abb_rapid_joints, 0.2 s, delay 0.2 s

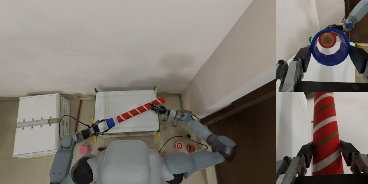R joints -22 21 -56 89 -43 38 47, 418 -134 402, 35 94 3, 18 -10 98, 50. L joints 111 -50 -53 -115 -41 -25 63, 267 163 458, 42 -91 2, -89 -41 -17, 64. Camera 65 -25 1568, 37 -1 -93, 0 -100 2
T_ROB_R: MoveAbsJ [-21.5,21.4,-56.4,89.4,-42.6,38.4,46.7], vmax, fine, tool0;
T_ROB_R: g_MoveTo 49.9;
T_ROB_L: MoveAbsJ [110.7,-50.0,-52.7,-114.9,-40.5,-24.8,63.5], vmax, fine, tool0;
T_ROB_L: g_MoveTo 63.8;

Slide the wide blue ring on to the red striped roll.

T_ROB_R: MoveAbsJ [-21.4,21.3,-56.4,89.4,-42.5,38.4,46.9], vmax, fine, tool0;
T_ROB_R: g_MoveTo 8.7;
T_ROB_L: MoveAbsJ [109.8,-50.5,-51.8,-115.3,-40.3,-24.9,63.2], vmax, fine, tool0;
T_ROB_L: g_MoveTo 22.9;
